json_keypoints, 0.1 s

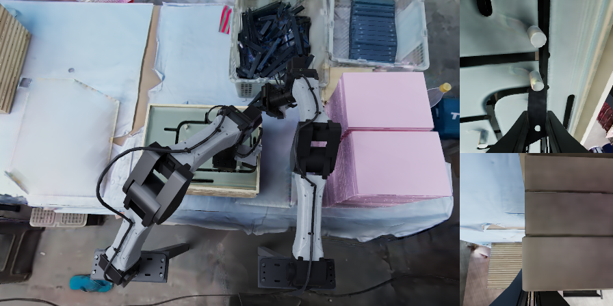R 521 -102 162, 0 76 -64, -100 -1 -1, 6. L 311 -7 190, -14 19 -97, -99 1 14, 17. Camera 103 -48 1006, 28 2 -96, 4 -100 -1
{"right": {"points": [520.9, -193.5, 239.3, 534.3, -101.6, 162.2, 507.9, -101.8, 161.8]}, "left": {"points": [327.4, -28.8, 306.6, 292.8, -6.3, 192.4, 329.1, -6.7, 187.2]}}

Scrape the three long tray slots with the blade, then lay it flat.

{"right": {"points": [520.9, -193.5, 239.3, 531.1, -101.6, 162.2, 511.1, -101.8, 161.9]}, "left": {"points": [325.6, -25.6, 321.8, 301.1, -5.3, 205.7, 320.9, -5.6, 203.1]}}
